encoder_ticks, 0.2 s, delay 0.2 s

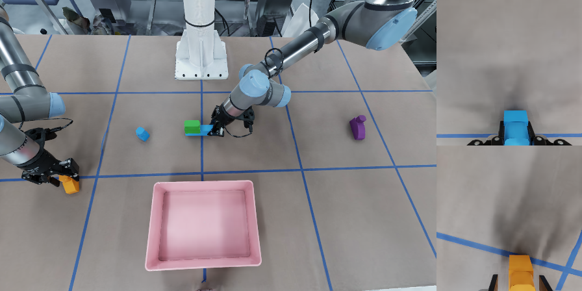R joints 55 -72 75 -52 118 215, 617 -483 35, 20 5 -98, -26 96 0, 60. L joints -29 -128 -75 -135 -117 -168, 422 30 21, -1 -42 -91, 100 -2 0, 31. Camera 807 6 707, -41 7 -91, 6 100 5
2677,1228,2903,1455,3393,4493,60,1717,589,1192,509,721,134,31

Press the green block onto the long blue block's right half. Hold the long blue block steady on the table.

2670,1234,2884,1469,3388,4497,60,1717,589,1192,509,721,134,0
